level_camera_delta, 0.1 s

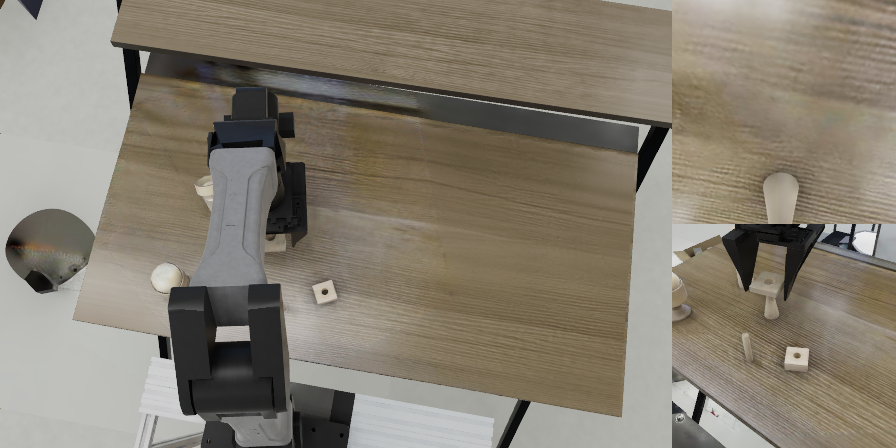R -93 909 213, 0 100 -2, 100 0 5, 60. Camera 969, 0 97 26, 100 0 0

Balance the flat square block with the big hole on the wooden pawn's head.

R501465496501500500499
